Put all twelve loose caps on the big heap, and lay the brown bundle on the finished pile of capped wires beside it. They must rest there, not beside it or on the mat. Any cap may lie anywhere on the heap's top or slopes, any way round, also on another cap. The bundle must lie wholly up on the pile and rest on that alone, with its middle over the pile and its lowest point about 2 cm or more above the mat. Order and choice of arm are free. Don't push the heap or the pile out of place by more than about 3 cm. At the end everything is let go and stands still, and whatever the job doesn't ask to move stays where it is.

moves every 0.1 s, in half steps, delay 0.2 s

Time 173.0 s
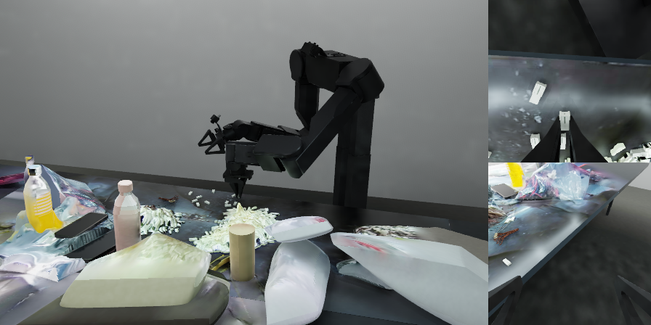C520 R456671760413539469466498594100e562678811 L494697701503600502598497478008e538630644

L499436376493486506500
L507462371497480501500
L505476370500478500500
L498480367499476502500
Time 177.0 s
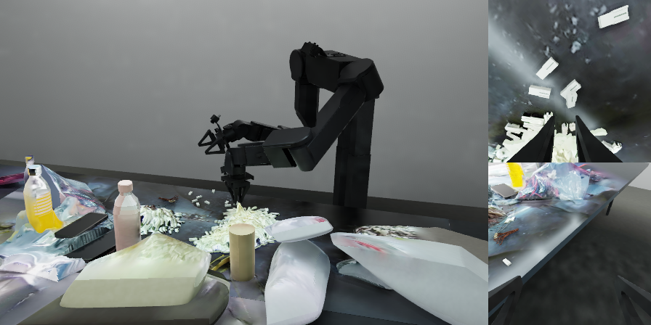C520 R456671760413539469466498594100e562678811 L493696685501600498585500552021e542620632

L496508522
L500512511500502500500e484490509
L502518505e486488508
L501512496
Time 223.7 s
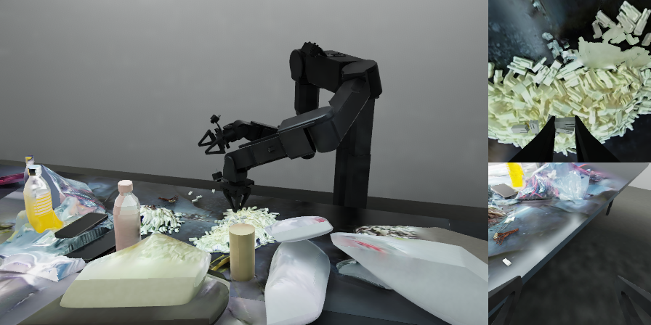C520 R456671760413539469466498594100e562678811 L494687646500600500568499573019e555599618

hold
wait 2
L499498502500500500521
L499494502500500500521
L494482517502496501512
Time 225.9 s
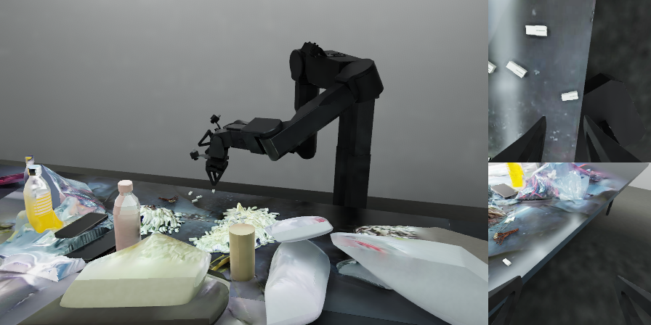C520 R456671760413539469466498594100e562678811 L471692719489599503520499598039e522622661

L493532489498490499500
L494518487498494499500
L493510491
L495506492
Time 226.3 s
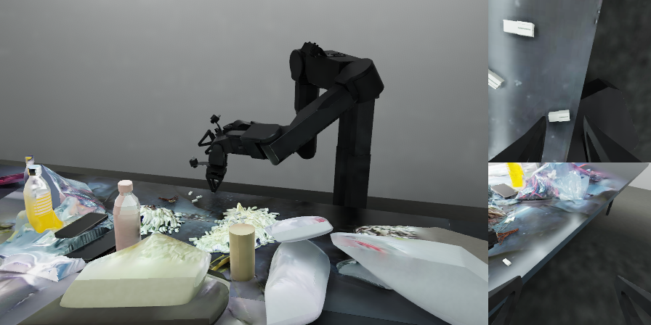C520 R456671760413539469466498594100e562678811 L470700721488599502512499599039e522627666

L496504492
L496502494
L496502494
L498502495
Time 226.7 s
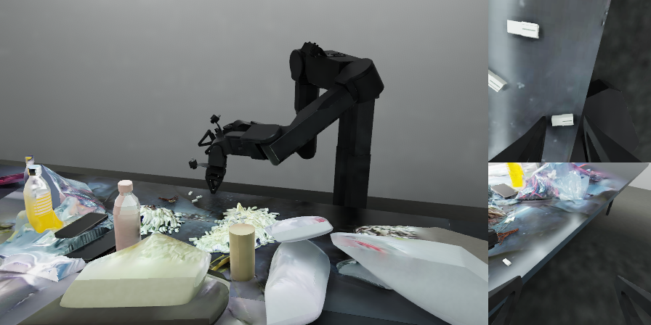C520 R456671760413539469466498594100e562678811 L469701720488599502511499599039e522628666

L498502495
L497502497
hold
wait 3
L501500503500500500478
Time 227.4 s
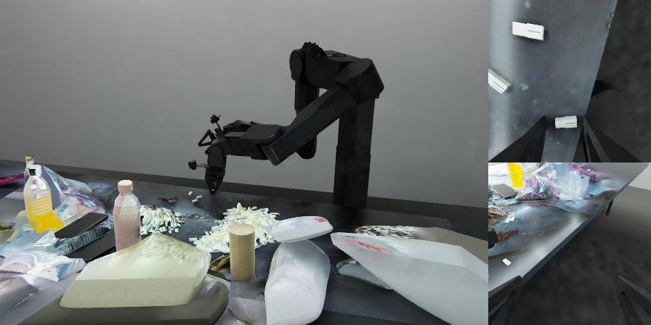C520 R456671760413539469466498594100e562678811 L469701720488599502510500599039e522628666

L502500501500500500478
L500500500500500500489
L499500502
L500498500
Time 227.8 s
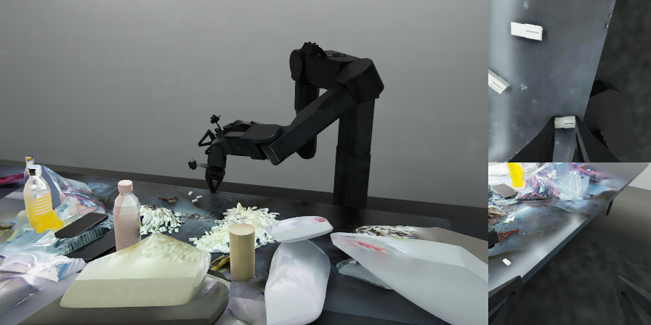C520 R456671760413539469466498594100e562678811 L469701720488599502510500599020e522628666

L500496500
L502480488500502500500
L504464478500504500500
L507454441499508502500
L502448407499508504500
L511452378499508502500
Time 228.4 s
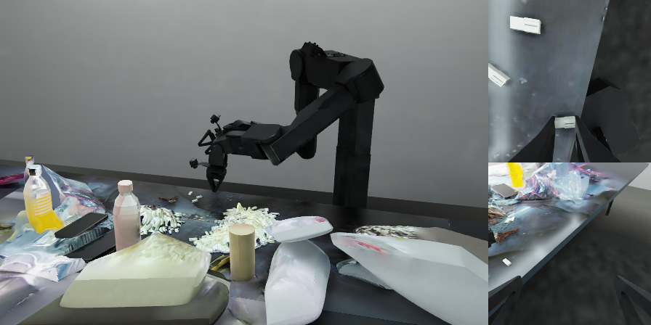C520 R456671760413539469466498594100e562678811 L471697717488599503514499599020e524625661

L517456372500510500500
L520458369500510500500
L517460366500510500500
L520462365500512500500
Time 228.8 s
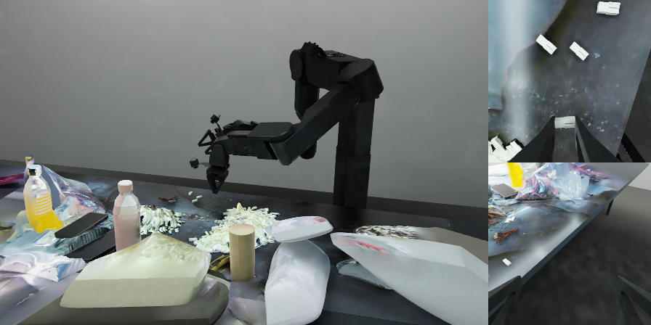C520 R456671760413539469466498594100e562678811 L473692696489599503520500598020e531619644

L519466362497510501500e571464422
L519470362497508501500e572468433
L517474361497508501500
L517482351498506499500
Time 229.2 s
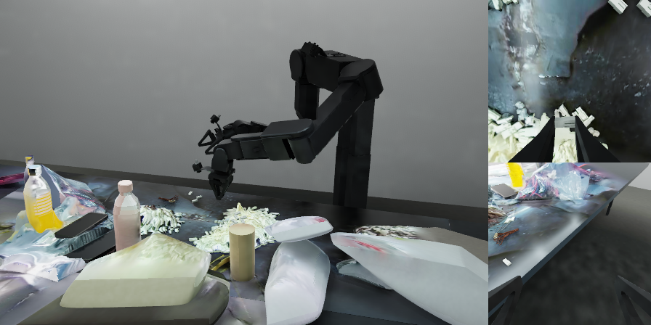C520 R456671760413539469466498594100e562678811 L479686668490599505533498594020e545611627

L512480340496502500500
L513492355496500500500
L513502373496502500500
L510518410496502499500
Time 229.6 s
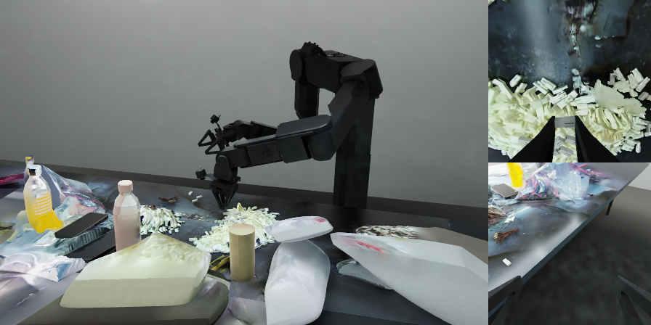C520 R456671760413539469466498594100e562678811 L483684642491599506541498591020e555606619

L508528433494500498500e504514500
L505524463e501516503
L502522488
L500510500
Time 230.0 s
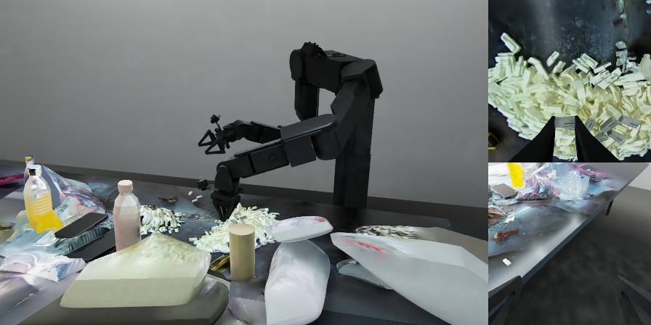C520 R456671760413539469466498594100e562678811 L484688629492600504543500590020e557605618

hold
hold
hold
hold
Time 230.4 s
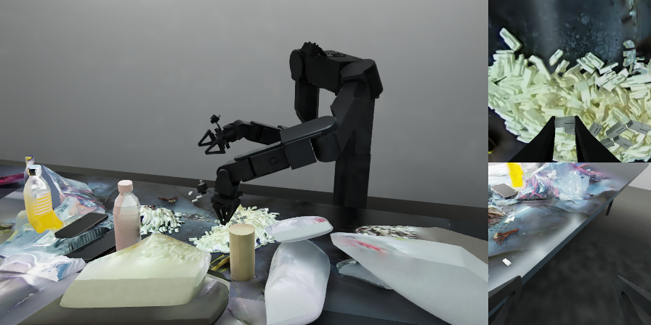C520 R456671760413539469466498594100e562678811 L484689629491600505543499590020e557607618

L501498498500498500521
L501496498500498500520
L494482515501498503512
L487470529
L472466571505502508500
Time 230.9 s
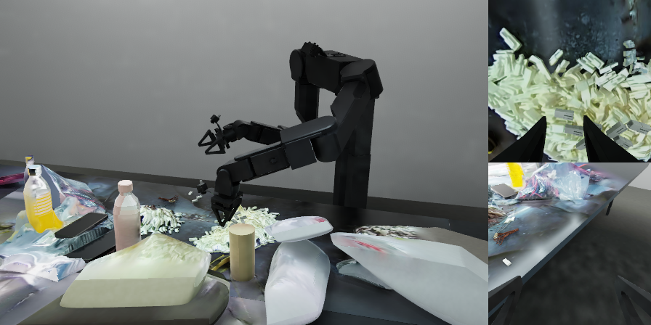C520 R456671760413539469466498594100e562678811 L484689629491600504541500591038e557607618

L458468597507500515500
L446474629509502516500
L444482646509504516500
L447492649509504516500
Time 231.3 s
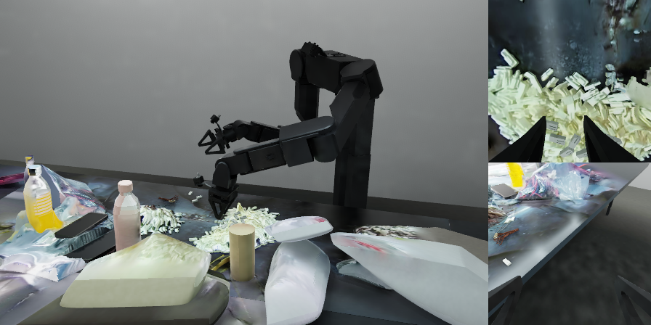C520 R456671760413539469466498594100e562678811 L479686639486599504537502593038e555608620

L453498645510502514500e457552546
L452500642509500516500e455558554
L451502646511498517500
L452504642509500516500
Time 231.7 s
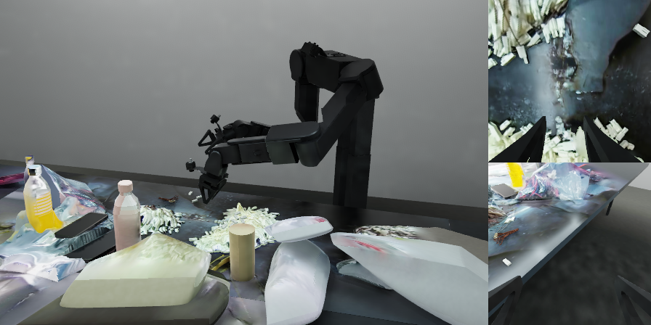C520 R456671760413539469466498594100e562678811 L466685669473596508534501594038e544616630

L451506640509498516500
L454514632507496515500
L455522622508496514500
L461532601507496511500e470550583
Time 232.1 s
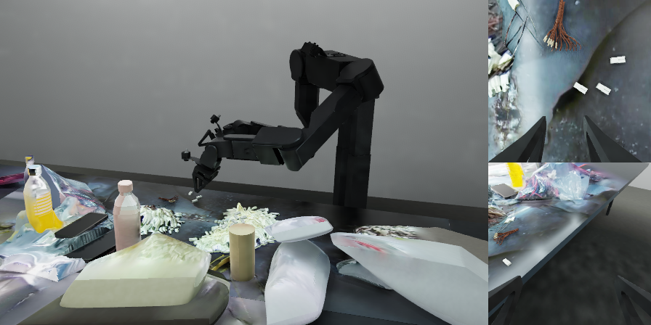C520 R456671760413539469466498594100e562678811 L455687697461591512532501595038e535625644

L466538581505494510500e480548578
L478548554508492507500
L485546529504494508500
L492538504500494504500
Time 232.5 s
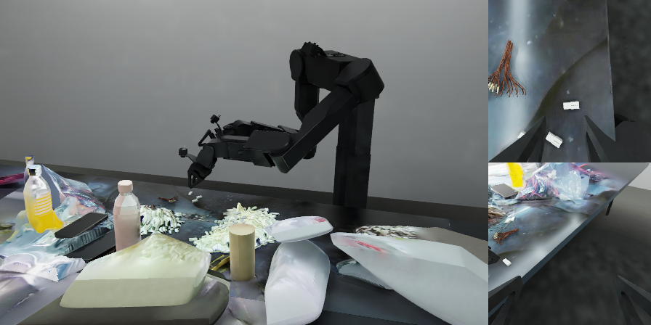C520 R456671760413539469466498594100e562678811 L448694716452586516530499595038e529633658

L498532495
L498518493
L498508495
hold
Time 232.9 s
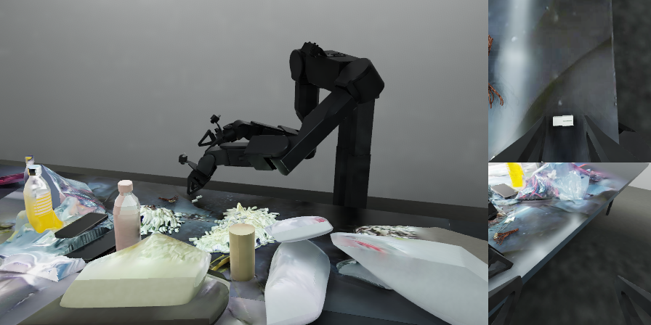C520 R456671760413539469466498594100e562678811 L447700716450585515527499596038e529637663

hold
hold
hold
L500504500500500500478
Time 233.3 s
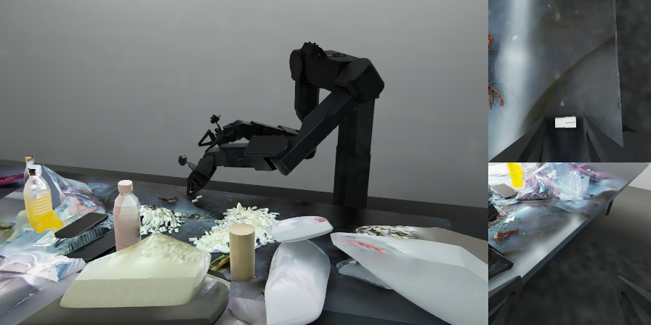C520 R456671760413539469466498594100e562678811 L447700715450585514527499596038e529637663

L499506502500500500478
L502504501500500500489
L503502503
L503500503
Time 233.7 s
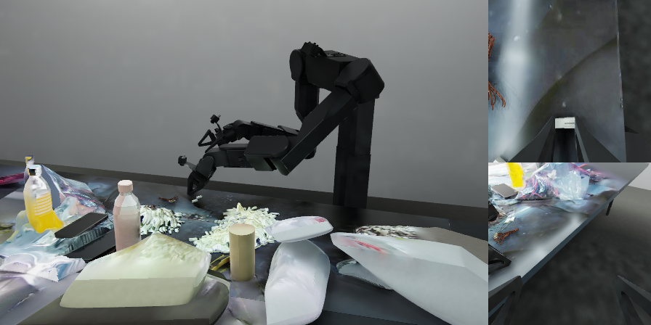C520 R456671760413539469466498594100e562678811 L447700715450585514527500596019e529637662

L503498503
L507482492
L513466481501504498500
L527454444499506497500
L534448408498506499500
L540442380498508499500
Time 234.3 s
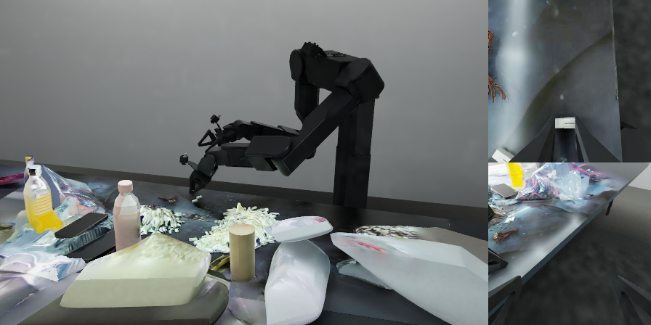C520 R456671760413539469466498594100e562678811 L451699712453587515529500596019e533635656

L550444376499510497500
L553448373499510497500e581464396
L555452369499510497500e586464404
L557458368501508498500
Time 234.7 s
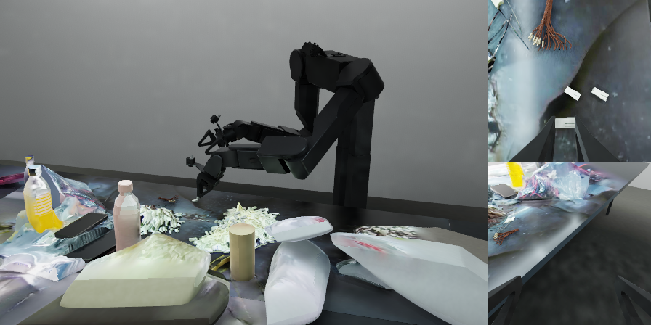C520 R456671760413539469466498594100e562678811 L462691686458589517536500593019e545629637

L563468363498510495500
L560472360495508496500
L552468357496506499500
L548476370497506497500
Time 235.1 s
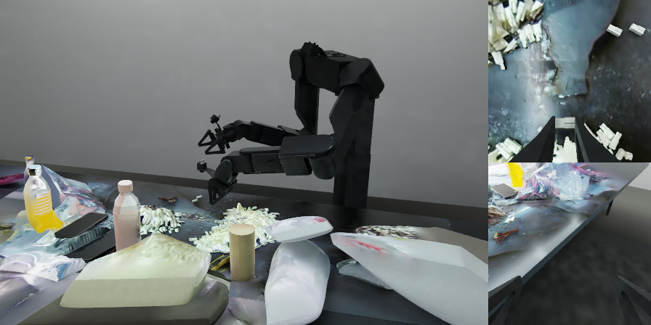C520 R456671760413539469466498594100e562678811 L474688664463591519544499590019e559622623

L541488372495502496500e553470471
L525500409496500499500e533488485
L513512435498498499500
L515524469
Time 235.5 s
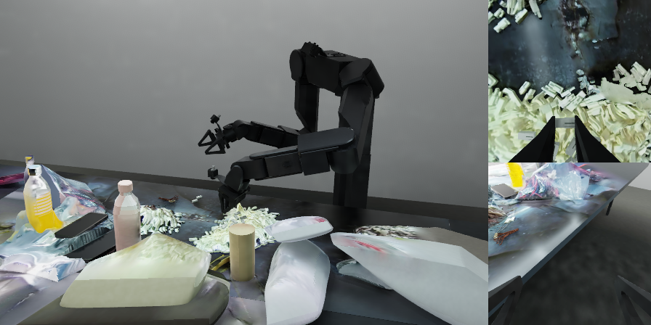C520 R456671760413539469466498594100e562678811 L484685641467592520550499586019e570615615

L509522482
L504510495
L503504497
hold
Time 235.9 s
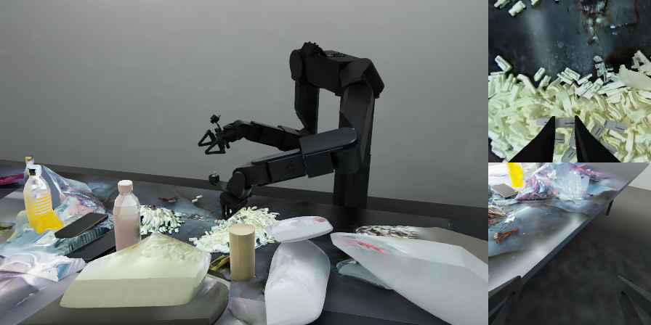C520 R456671760413539469466498594100e562678811 L485688635467592520550499587019e572615614

hold
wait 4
L499496497500500500521
L498494499500500500521
L491480514498502499512
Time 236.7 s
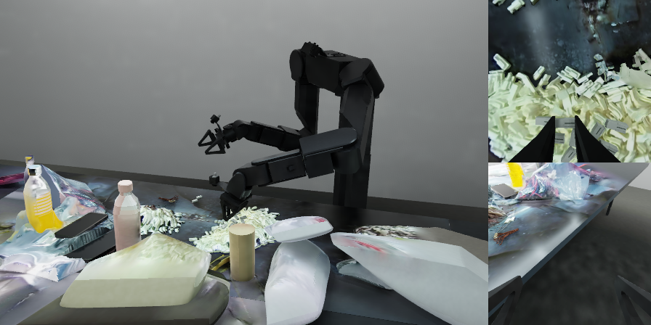C520 R456671760413539469466498594100e562678811 L485688635467592520550499587023e572615614

L483468530498504499500
L459466570498512499500
L439470608498516499500
L427484640497520497500
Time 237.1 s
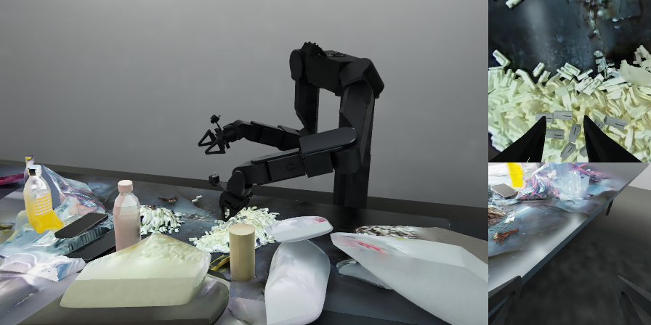C520 R456671760413539469466498594100e562678811 L485687636471594517550500586038e570615615

L430494645496522494500
L427500640496520494500
L425504628493518495500e399526584
L429512619492516493500e402522592
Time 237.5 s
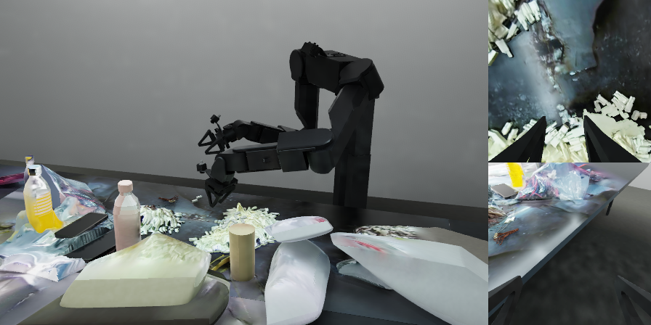C520 R456671760413539469466498594100e562678811 L471687666479596518562499578038e551619627

L431518619496512492500
L437524601494512493500
L444526582492512493500
L459532549492510493500
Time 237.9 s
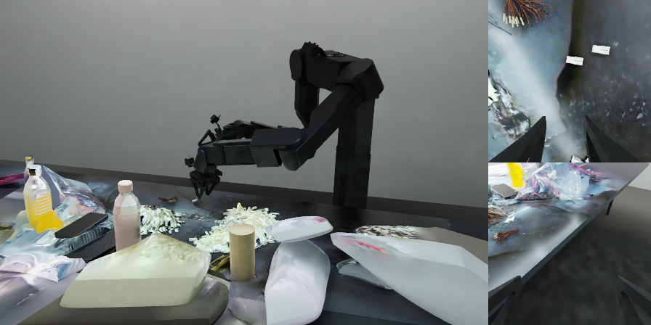C520 R456671760413539469466498594100e562678811 L460692690486598516571499570038e533623645

L468534529491508495500
L482528504492502497500
L488522491
L491510488
